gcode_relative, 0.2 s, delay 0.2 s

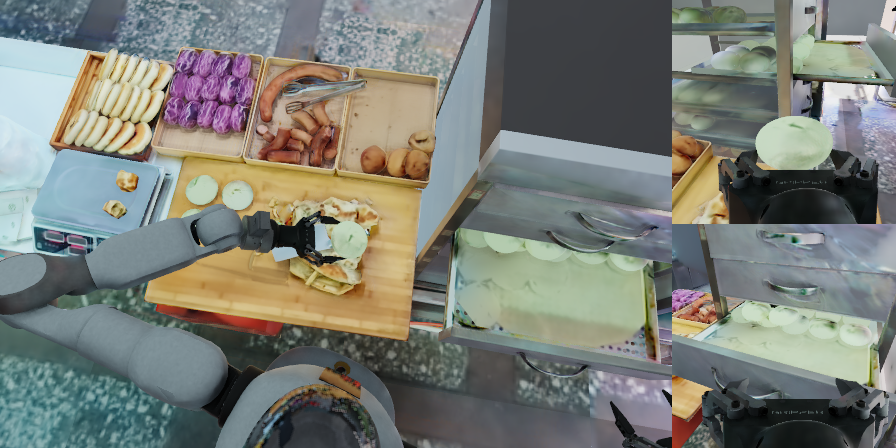R 296 -510 404, 72 52 -47, 59 -81 0, 102. L 379 123 283, 43 -80 -42, -88 -47 -1, 86. Camera 95 13 1254, 31 14 -94, 42 -91 0

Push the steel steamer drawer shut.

T1 G91 G1 X-1.8 Y-0.6 Z-19.1 A-0.1 B0.3 C-4.0 S31.5
T2 G91 G1 X-1.4 Y26.7 Z-11.8 A-0.2 B-0.2 C2.8 S83.5
